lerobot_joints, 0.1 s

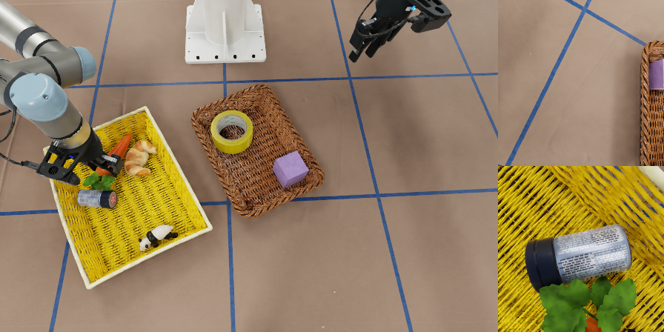R joints 44 -69 93 -79 118 76, 503 -327 38, 0 0 -100, -35 -94 0, 56. L joints -39 -88 -135 -101 -116 -94, 335 322 238, 10 -21 -97, 42 -87 24, 56. Camera 872 2 803, -42 5 -90, 7 100 3
{"right_j1.pos": 43.9, "right_j2.pos": -68.7, "right_j3.pos": 93.3, "right_j4.pos": -79.4, "right_j5.pos": 118.1, "right_j6.pos": 76.1, "right_grip.pos": 64, "left_j1.pos": -39.4, "left_j2.pos": -87.9, "left_j3.pos": -135.3, "left_j4.pos": -101.2, "left_j5.pos": -116.1, "left_j6.pos": -94.0, "left_grip.pos": 63}

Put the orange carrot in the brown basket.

{"right_j1.pos": 43.5, "right_j2.pos": -68.6, "right_j3.pos": 92.3, "right_j4.pos": -78.4, "right_j5.pos": 117.9, "right_j6.pos": 76.0, "right_grip.pos": 19, "left_j1.pos": -39.4, "left_j2.pos": -87.9, "left_j3.pos": -135.3, "left_j4.pos": -101.2, "left_j5.pos": -116.1, "left_j6.pos": -94.0, "left_grip.pos": 63}
